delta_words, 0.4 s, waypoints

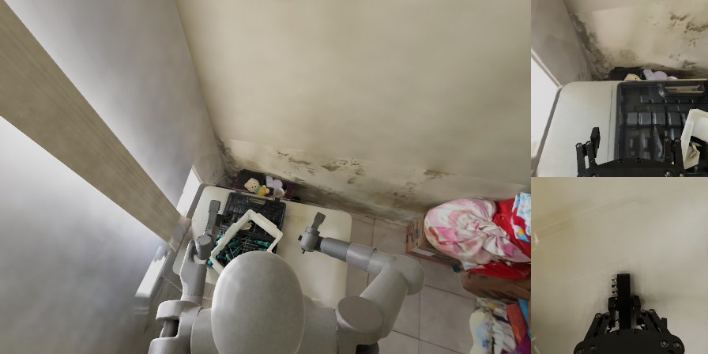R 199 1256 337, 11 97 22, 89 0 -46, 23. L -219 1129 450, 12 56 82, 99 2 -16, 70. Camera 1269, -1 87 49, 100 1 0

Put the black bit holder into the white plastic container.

R right 1 up 5 tipaway 0 close 23
